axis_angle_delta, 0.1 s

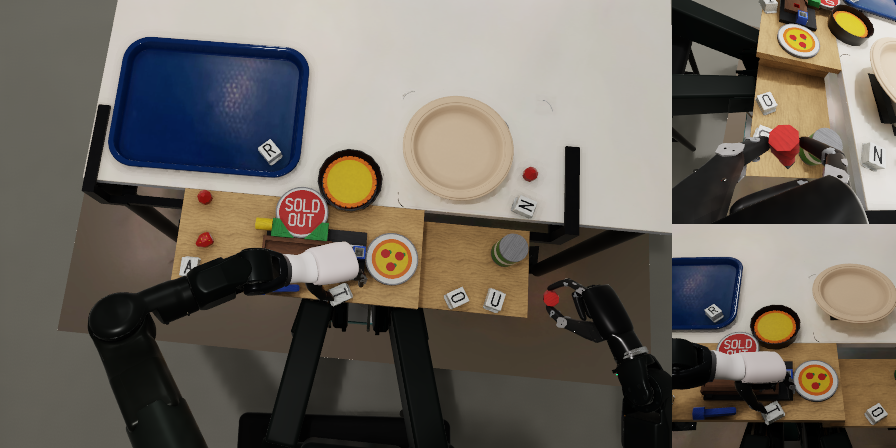R 371 -328 119, 18 71 -68, 96 2 27, 25, tips 0 101 182, 1 141 180, -8 100 123, -30 101 120, -51 110 120. L 351 55 58, -41 -28 -87, 50 -86 4, 55, tips 13 99 186, 12 167 185, 14 106 127, 37 110 123, 59 116 121. Camera 226 54 1233, 22 2 -98, 9 -100 0

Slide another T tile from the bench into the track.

right position: 0.0 0.0 0.0; rotation: 0.31 0.90 0.31 0.1; gripper: 0.9; thumb: 0.0 0.0 0.0; index: 0.0 0.0 0.0
left position: 0.1 0.8 -0.3; rotation: -0.80 -0.57 0.15 0.4; gripper: 6.1; thumb: 0.0 0.1 0.0; index: 0.0 -0.1 0.0
